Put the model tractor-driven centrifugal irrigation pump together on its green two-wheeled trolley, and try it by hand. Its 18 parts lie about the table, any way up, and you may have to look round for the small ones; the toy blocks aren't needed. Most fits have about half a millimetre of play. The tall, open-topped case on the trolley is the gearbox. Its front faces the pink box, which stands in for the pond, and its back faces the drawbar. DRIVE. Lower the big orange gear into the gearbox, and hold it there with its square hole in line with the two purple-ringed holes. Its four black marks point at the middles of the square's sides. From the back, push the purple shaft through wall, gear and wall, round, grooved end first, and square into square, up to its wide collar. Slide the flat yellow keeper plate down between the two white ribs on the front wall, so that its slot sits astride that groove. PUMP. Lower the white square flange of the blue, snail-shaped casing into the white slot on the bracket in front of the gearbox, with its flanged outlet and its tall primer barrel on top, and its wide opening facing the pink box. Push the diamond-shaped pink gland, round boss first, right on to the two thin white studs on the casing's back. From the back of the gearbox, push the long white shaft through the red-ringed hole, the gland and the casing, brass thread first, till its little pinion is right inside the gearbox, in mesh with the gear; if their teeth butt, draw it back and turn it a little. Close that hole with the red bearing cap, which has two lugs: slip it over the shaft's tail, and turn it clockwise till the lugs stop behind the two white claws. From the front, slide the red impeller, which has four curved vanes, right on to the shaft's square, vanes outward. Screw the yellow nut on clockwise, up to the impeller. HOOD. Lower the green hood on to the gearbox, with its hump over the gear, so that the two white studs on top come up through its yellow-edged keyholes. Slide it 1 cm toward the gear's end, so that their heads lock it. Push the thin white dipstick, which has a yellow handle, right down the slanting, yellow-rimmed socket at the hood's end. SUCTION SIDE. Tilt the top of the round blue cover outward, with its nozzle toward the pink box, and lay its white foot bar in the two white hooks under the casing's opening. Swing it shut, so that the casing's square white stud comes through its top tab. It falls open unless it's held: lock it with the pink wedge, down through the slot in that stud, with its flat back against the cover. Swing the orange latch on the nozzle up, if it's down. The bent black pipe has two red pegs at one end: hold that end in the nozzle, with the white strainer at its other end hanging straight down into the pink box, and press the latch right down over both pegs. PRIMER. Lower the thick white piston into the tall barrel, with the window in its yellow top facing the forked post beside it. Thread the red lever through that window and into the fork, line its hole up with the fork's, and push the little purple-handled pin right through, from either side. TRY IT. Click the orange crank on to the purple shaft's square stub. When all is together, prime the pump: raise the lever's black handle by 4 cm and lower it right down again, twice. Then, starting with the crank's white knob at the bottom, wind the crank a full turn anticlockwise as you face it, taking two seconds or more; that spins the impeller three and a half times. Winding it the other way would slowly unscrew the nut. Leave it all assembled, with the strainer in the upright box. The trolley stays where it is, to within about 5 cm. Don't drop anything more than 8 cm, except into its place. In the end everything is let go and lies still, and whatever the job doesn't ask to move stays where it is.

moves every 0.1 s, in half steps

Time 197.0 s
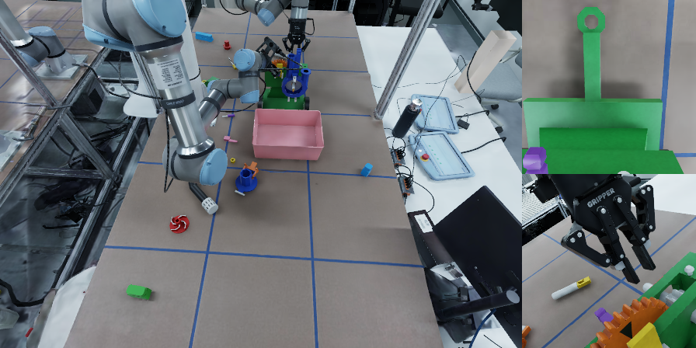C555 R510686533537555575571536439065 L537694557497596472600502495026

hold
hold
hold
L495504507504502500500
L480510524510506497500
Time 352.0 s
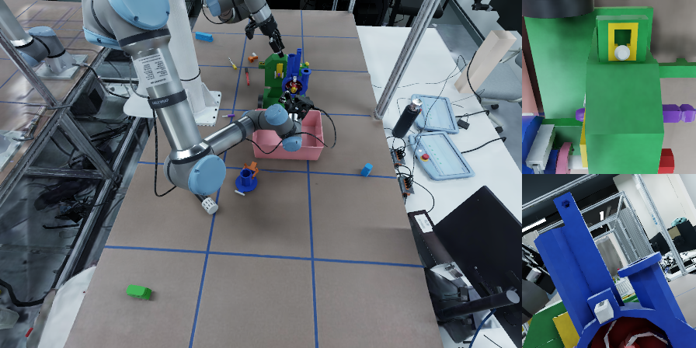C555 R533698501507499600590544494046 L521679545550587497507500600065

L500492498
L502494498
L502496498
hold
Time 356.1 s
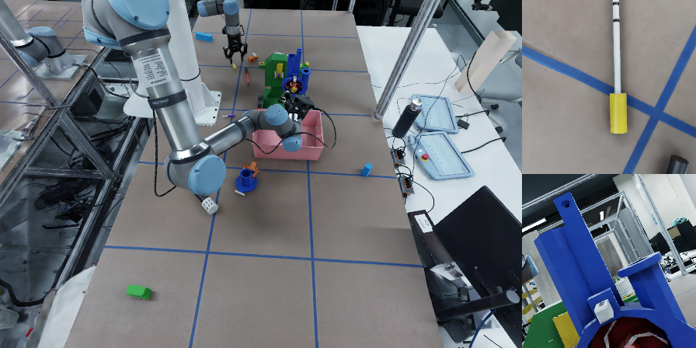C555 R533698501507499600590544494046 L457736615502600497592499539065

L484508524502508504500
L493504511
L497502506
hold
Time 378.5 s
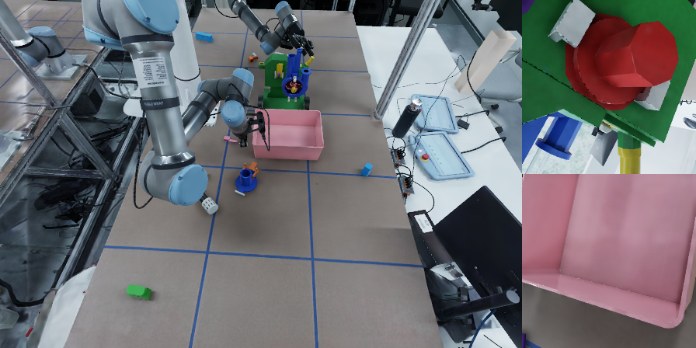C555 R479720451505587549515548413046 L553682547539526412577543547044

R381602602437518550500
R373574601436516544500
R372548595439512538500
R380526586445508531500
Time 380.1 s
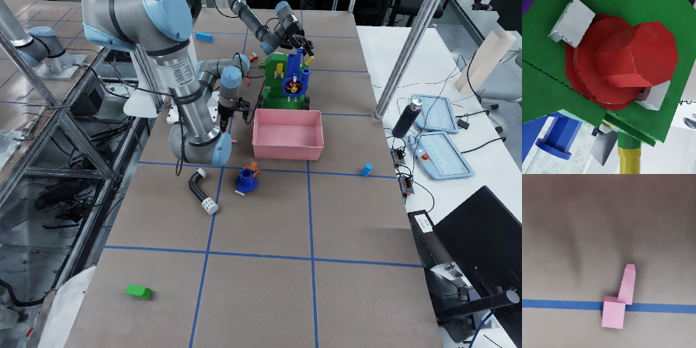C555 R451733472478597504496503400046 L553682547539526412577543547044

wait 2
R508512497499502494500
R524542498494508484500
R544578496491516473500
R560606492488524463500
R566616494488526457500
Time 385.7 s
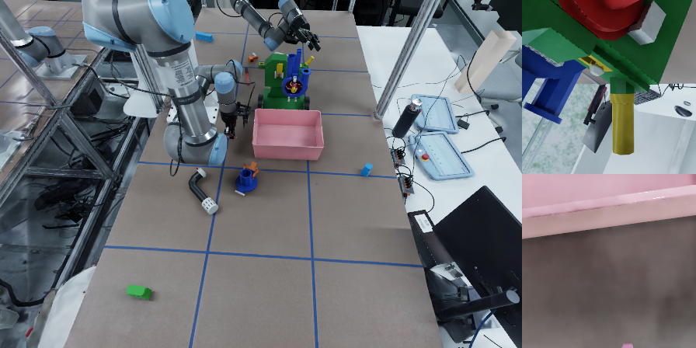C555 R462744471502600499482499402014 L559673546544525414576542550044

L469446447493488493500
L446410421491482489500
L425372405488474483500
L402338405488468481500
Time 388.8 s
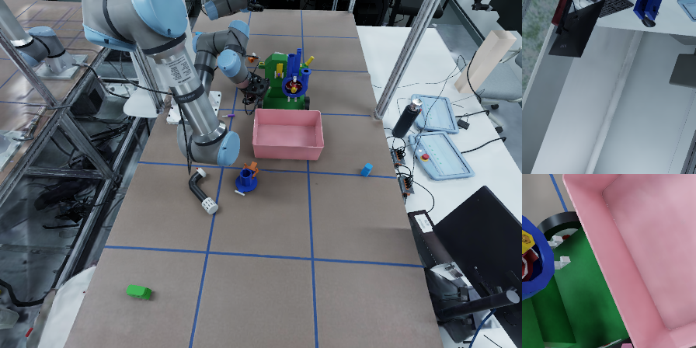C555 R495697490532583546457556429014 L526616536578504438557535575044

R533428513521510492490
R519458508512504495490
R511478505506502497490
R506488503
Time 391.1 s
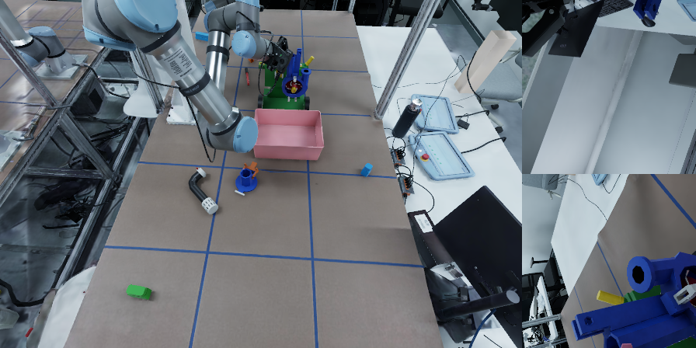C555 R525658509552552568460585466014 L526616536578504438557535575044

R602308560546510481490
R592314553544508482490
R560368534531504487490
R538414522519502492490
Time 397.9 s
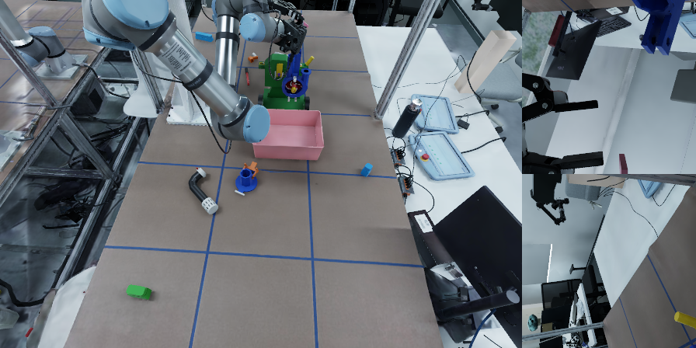C555 R536637510559541570469591472045 L534627523577512437558531576014

R497668426429488497500
R490680415421484498500
R480690401416480500500
R469696388410474503500
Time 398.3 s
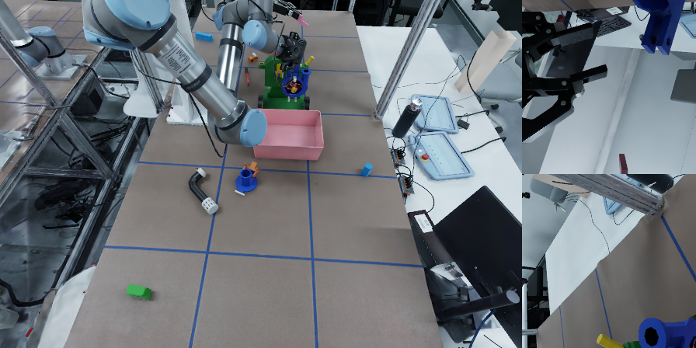C555 R536659500556562556474577441045 L533627523577512437558531576014

R458700377406468507500
R445700365405462511500
R434696356403456517500
R423688347404452521500
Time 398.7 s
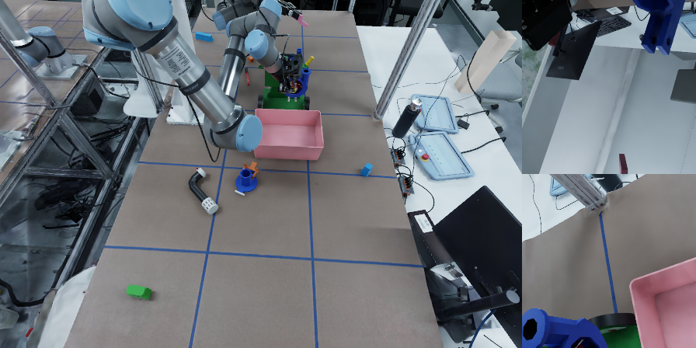C555 R531680486549579537481551416045 L533627523577512437558531576014

R412678338404446527500
R402664333407444533500
R391650330409440541500
R385634330412438547500
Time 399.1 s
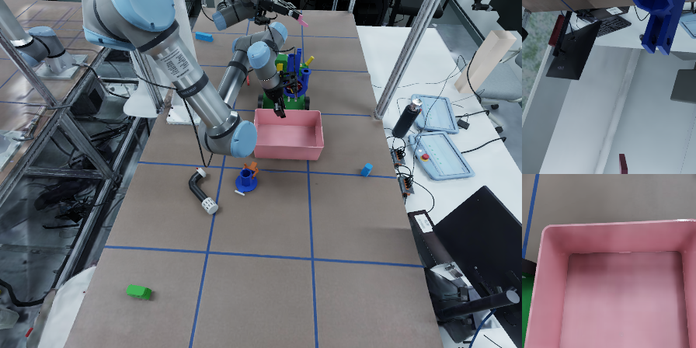C555 R520703465531595508501508400045 L533627523577512437558531576014

R379618333417438552500
R378600335423438556500
R376584341430440561500
R377568347436442562500
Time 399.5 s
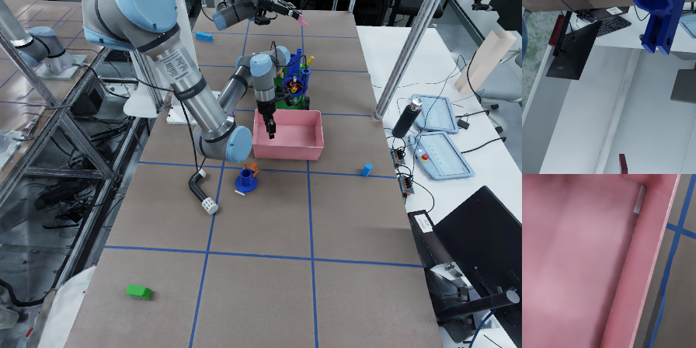C555 R506716445511598481528479406045 L533627523577512437558531576014

R380554357442446566500
R385540366448450565500
R390530378454454565500
R397520391460458562500
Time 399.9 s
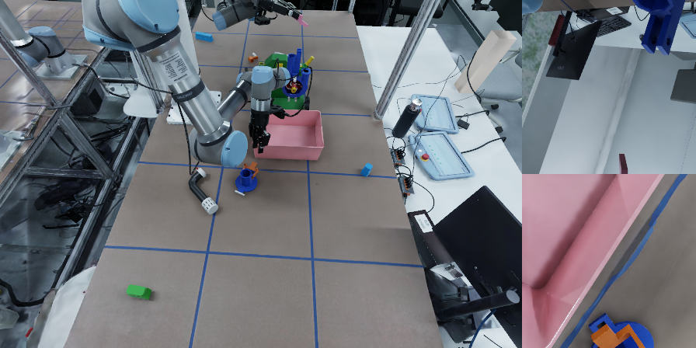C555 R492721429492591460554470421045 L533627523577512437558531576014

R406512403466464560500
R418506416469468555500
R427502429475474549500
R440500439480478542500
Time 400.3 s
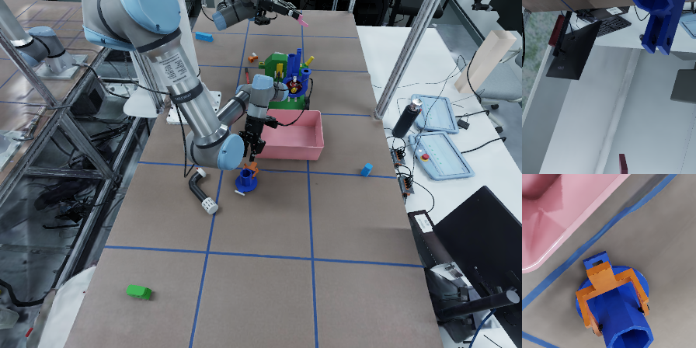C555 R482722419479582446571475434045 L533627523577512437558531576014

R451500452485484534500
R465500465488490525500
R476500478494494517500
R485500487495496511500
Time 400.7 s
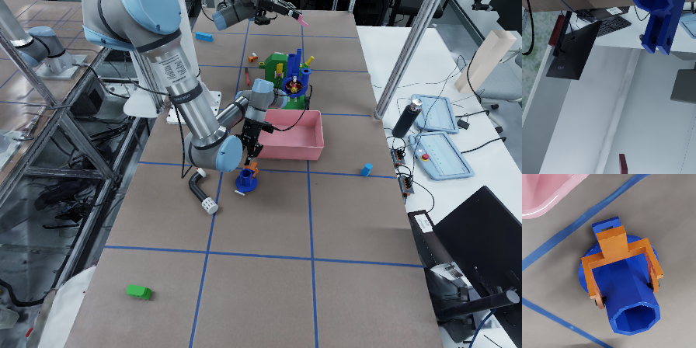C555 R478722414473576441577480439045 L533627523577512437558531576014

R489502493497498506500
R493502495
R494502497
R496502496
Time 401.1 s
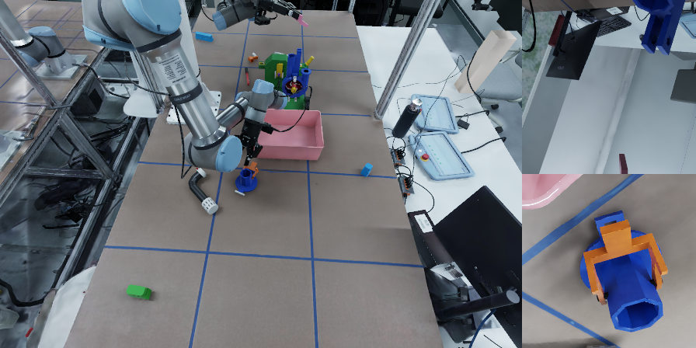C555 R477722414472575440577481440045 L533627523577512437558531576014

R496500498
R498500498
hold
hold
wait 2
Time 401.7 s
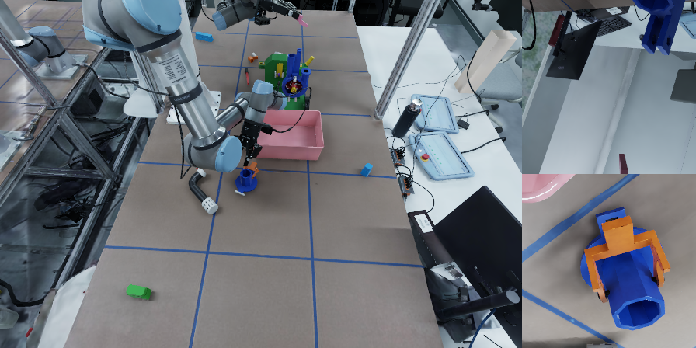C555 R477722413472575440577481440045 L533627523577512437558531576014

R502500502502500498523
R502500502502500498523
R502500502500500500523
R502500500500500500523
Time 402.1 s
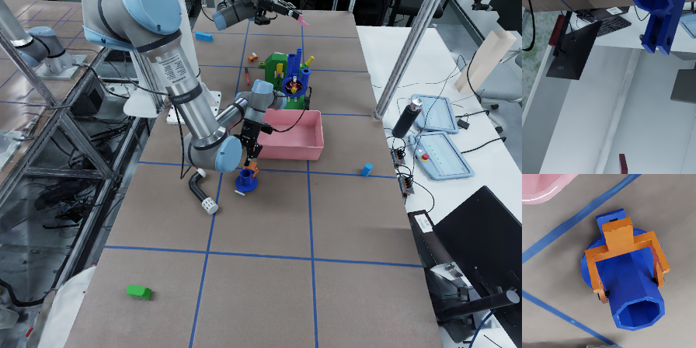C555 R477722413472575440577481440062 L533627523577512437558531576014

R502500500500500500513
hold
hold
R505522491508492503500
R514570475529474509500
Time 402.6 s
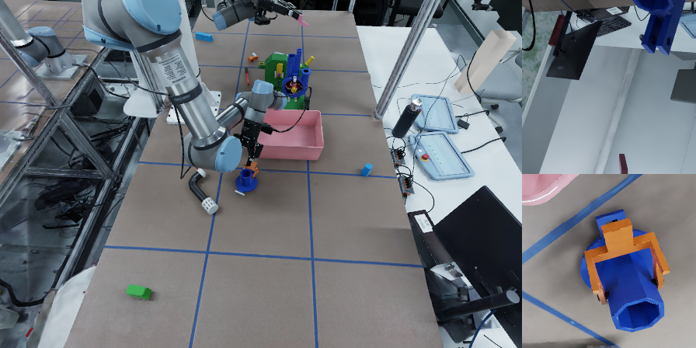C555 R477722413472575440578481440068 L533627523577512437558531576014

R520612458548456514500
R521622452552450515500
R516596462541460510500
R510562475527472507500
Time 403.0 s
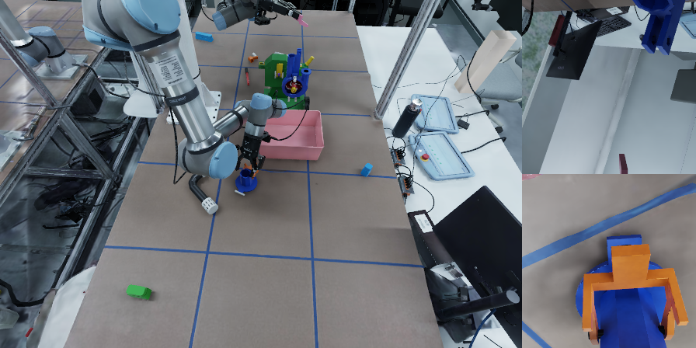C555 R480736408478585451588496453068 L533627523577512437558531576014

R505534487515486505500
R501516494508492501500
R500508496
R498504496
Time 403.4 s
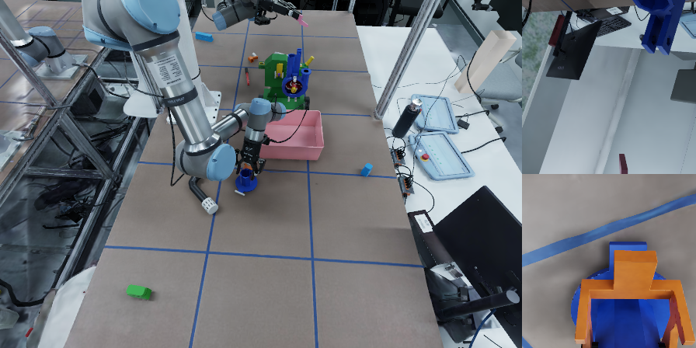C555 R480739407479587455590499457068 L533627523577512437558531576014

hold
hold
hold
hold
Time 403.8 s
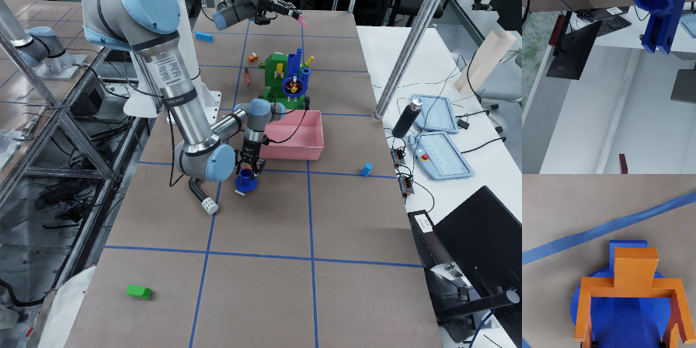C555 R480739407479587455591499457068 L533627523577512437558531576014

hold
hold
R500500502498502500460
R500498502498502500460
R502500502500500500460
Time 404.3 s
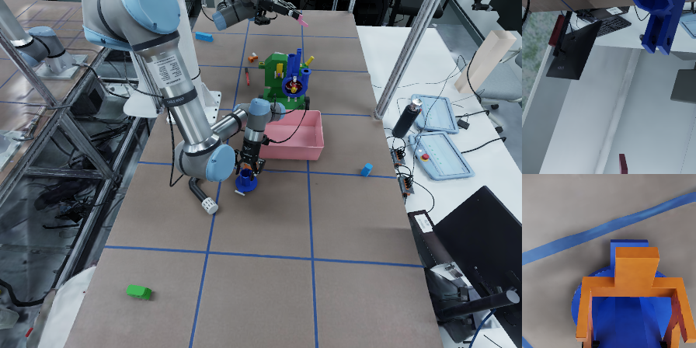C555 R480739407479587455590499457068 L533627523577512437558531576014

hold
R502500502500500500460
R502500500500500500460
R500488500500500500460
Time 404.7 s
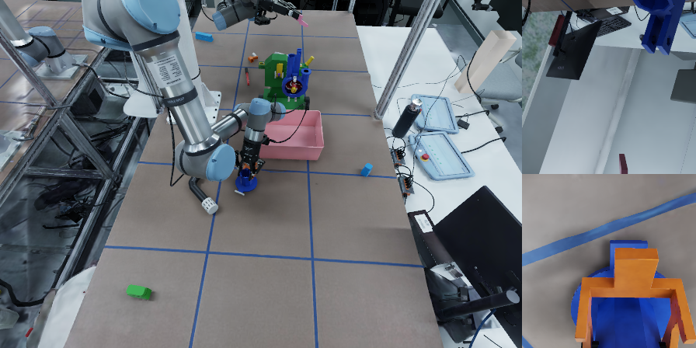C555 R480739407479587455590499457049 L533627523577512437558531576014

R500476500500500500460
R500464500
R500456498
R500452498
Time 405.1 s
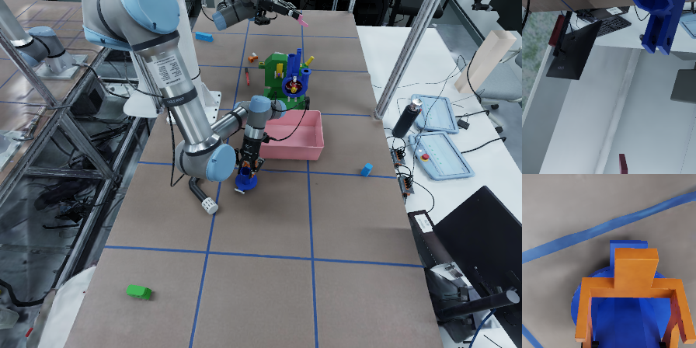C555 R480735408479587455590499457049 L533627523577512437558531576014

R500462496
R500472496
R500484496
R500492496
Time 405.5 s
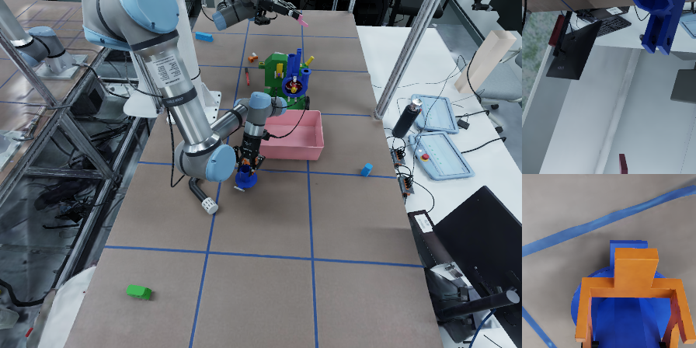C555 R480732408479587455590499457049 L533627523577512437558531576014

R500496496
hold
hold
hold
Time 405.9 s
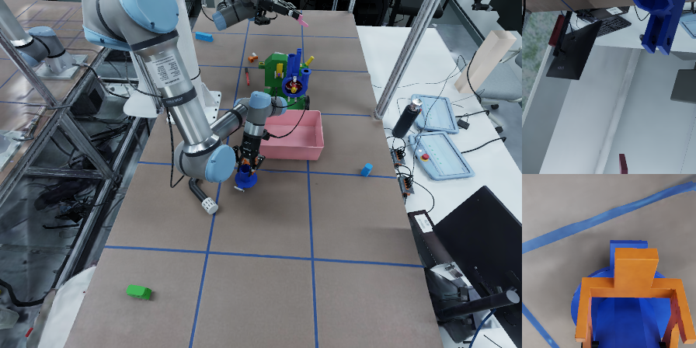C555 R480731407479587455590499457049 L533627523577512437558531576014

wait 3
R502502502510512495490
R502500502521524488490
R504498500531536483490
R508494497536542478490
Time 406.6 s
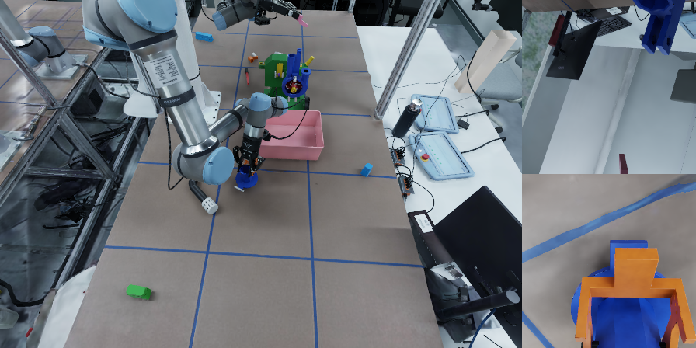C555 R480731407479589460587499452049 L533627523577512437558531576014

R510492495540546478490
R513488493540548478490
R515486491542550480490
R517484490544550480490
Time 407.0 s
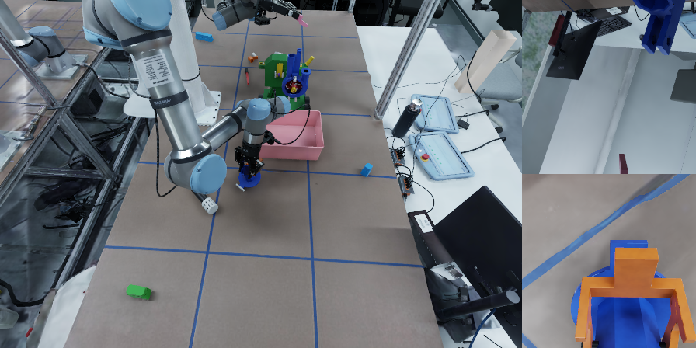C555 R482731406482597482575501433049 L533627523577512437558531576014

R519484488545548484490
R519482486547548483490
R521482484547548487490
R522480482549546489490
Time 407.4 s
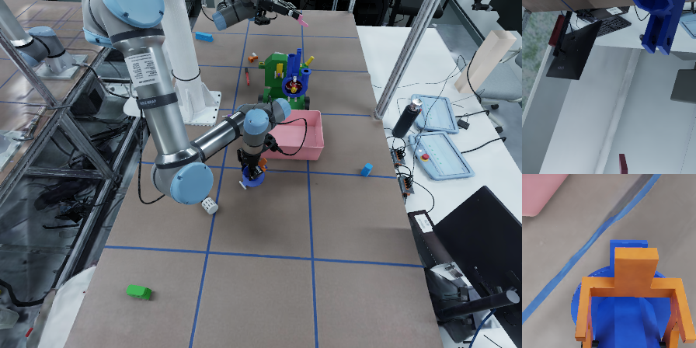C555 R484729405487599501562509422049 L533627523577512437558531576014

R526478479549546491490
R528478477550546493490
R530476475546548498490
R530476473544550502490
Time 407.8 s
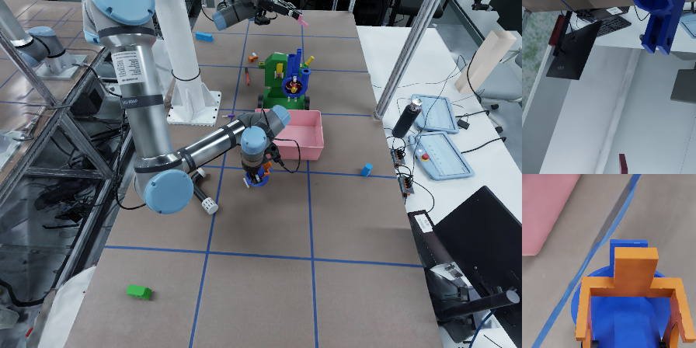C555 R487727402493596526544526414049 L533627523577512437558531576014

R524482478532540503490
R524482478527542507490
R524482476523546512490
R526484473520552516490
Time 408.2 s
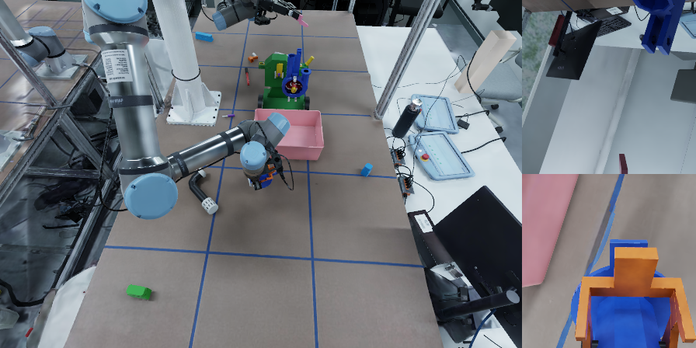C555 R491725399497592539526539412049 L533627523577512437558531576014

R527484471518558518490
R529484469516562521490
R529484469514562523490
R531484469514562525490
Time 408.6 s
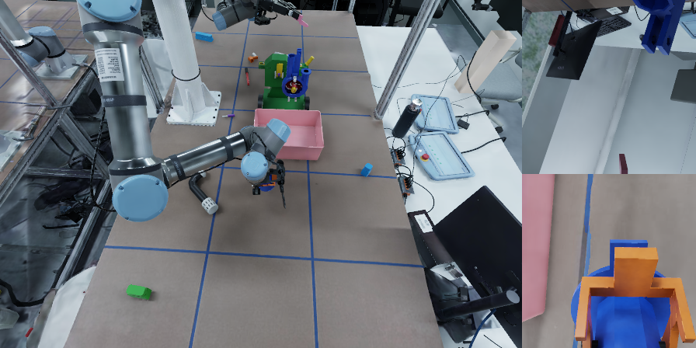C555 R494723395500589546500546411049 L533627523577512437558531576014

R531486469515562527490
R531486469515562527490
R531486467515562529490
R531486467517560529490
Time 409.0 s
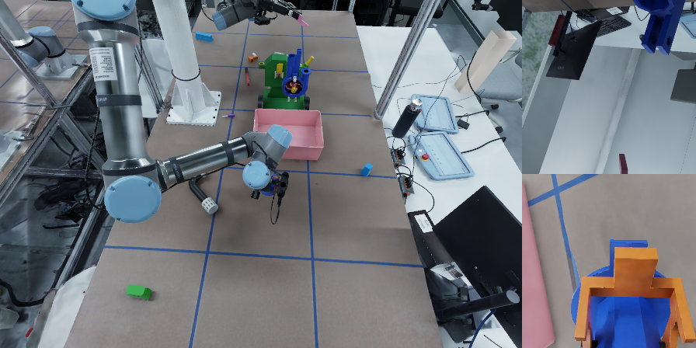C555 R497722392503586550476549416049 L533627523577512437558531576014

R531486467517556529490
R526490473514544523490
R524490476512540523490
R522492478512536521490
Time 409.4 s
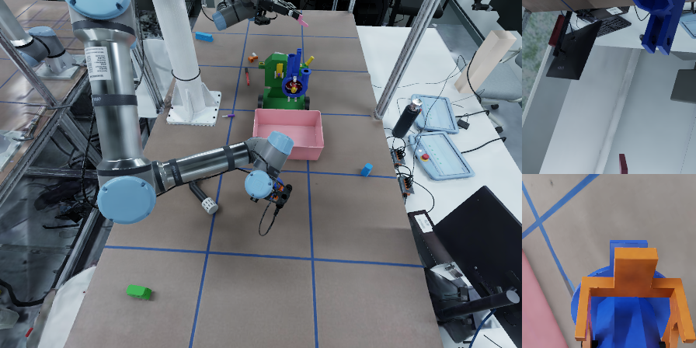C555 R501720389505583555453551428049 L533627523577512437558531576014

R522492478512534521490
R518492482510528517490
R516494482510524517490
R517494484508522515490
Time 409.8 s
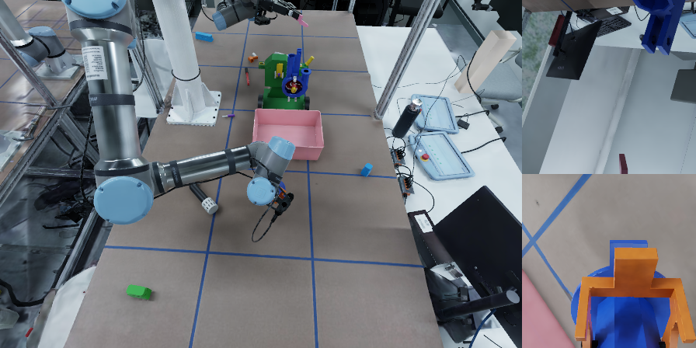C555 R503719386506581558439549438049 L533627523577512437558531576014

R517494486508520515490
R517494486508518515490
R515494489507518513490
R513494489507516511490
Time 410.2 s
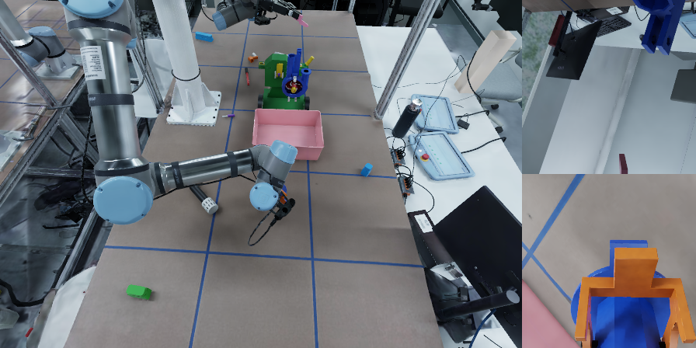C555 R505719384505580560431547445049 L533627523577512437558531576014

R511494491507514509490
R511496491505510510490
R509496491505508510490
R509496491505508508490
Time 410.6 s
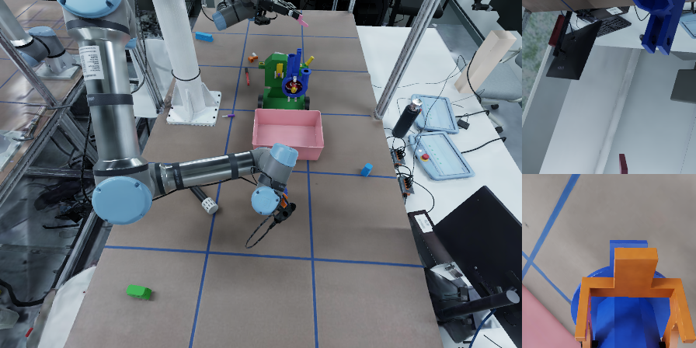C555 R506719383505578562426545449049 L533627523577512437558531576014

R509496493505506508490
R510496495505506506490
R510496495505506506490
R508496495503506506490
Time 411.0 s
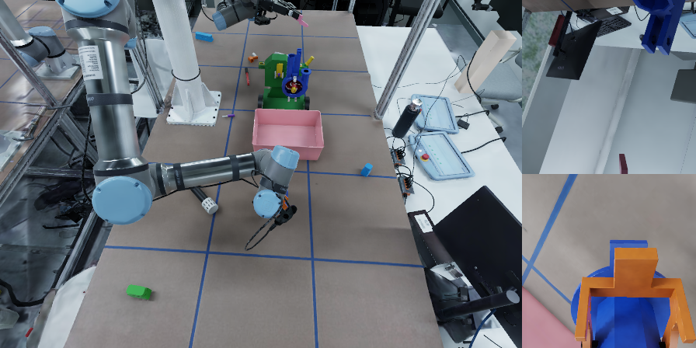C555 R507718382504577563424544452049 L533627523577512437558531576014

R508496495503506506490
R508496495503504506490
R508498495503504506490
R508498497505504506490
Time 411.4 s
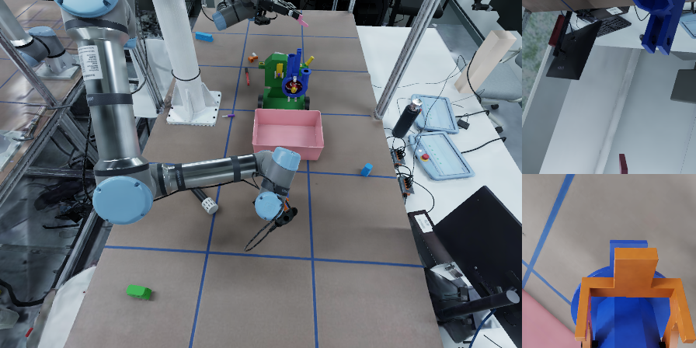C555 R507718381504577564422542454049 L533627523577512437558531576014

R508498497505504506490
R508496497505506506490
R508496495502506504490
R506496497
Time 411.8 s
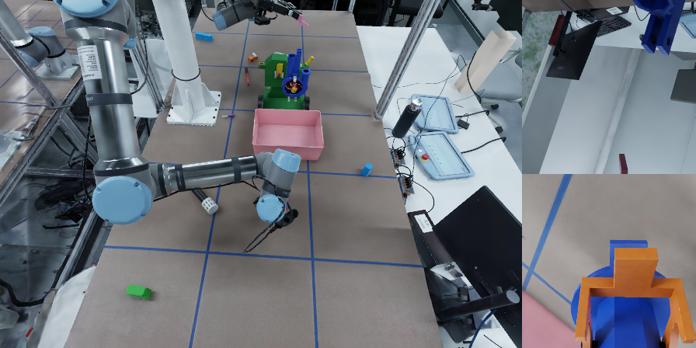C555 R508718381503576565420541456049 L533627523577512437558531576014

R506498497
R504498500
hold
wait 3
R509496491505498506490
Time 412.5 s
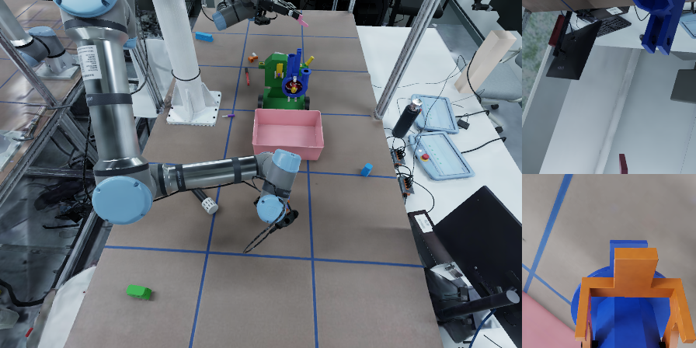C555 R509718380504576565419541458049 L533627523577512437558531576014

R516496482509498513490
R522496476512496519490
R527496469514496521490
R522496474512496517490
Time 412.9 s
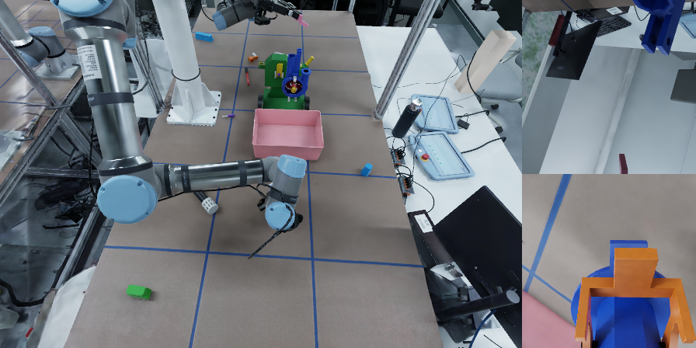C555 R511717378498573569417537459049 L533627523577512437558531576014

R521496472509484513490
R521498472509474509490
R521498472509468505490
R523498472508456499490
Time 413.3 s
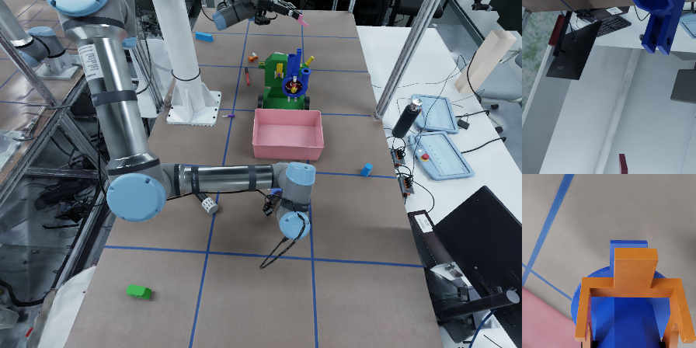C555 R514717375489570571419535453049 L533627523577512437558531576014

R523500470507448493490
R523500470505442487490
R521502470504438483490
R521502470504436480490
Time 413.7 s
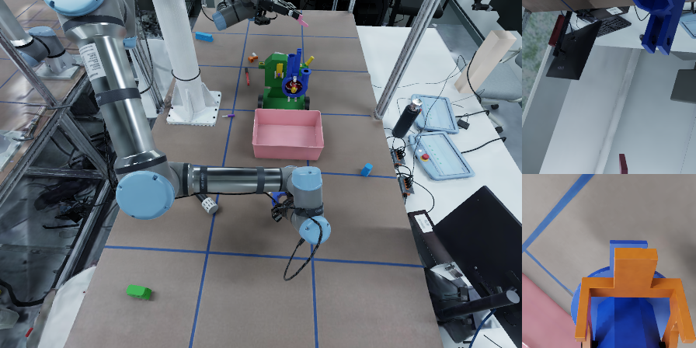C555 R517717371476568569433540437049 L533627523577512437558531576014

R521504472504436478490
R519504472505436473490
R520504474507436473490
R520504474509438471490
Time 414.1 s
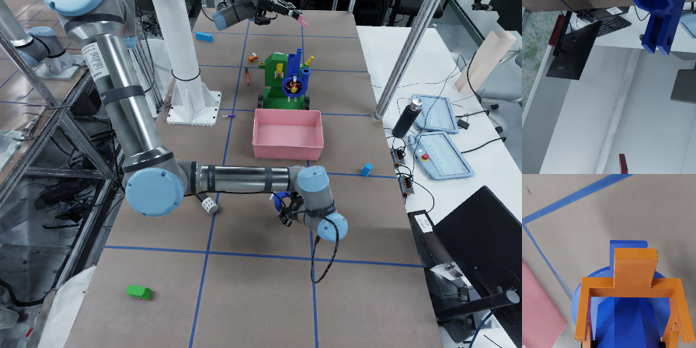C555 R519717368465570563457548423049 L533627523577512437558531576014

R518504474509438471490
R520506474511438471490
R520506474511436473490
R520508474510436475490
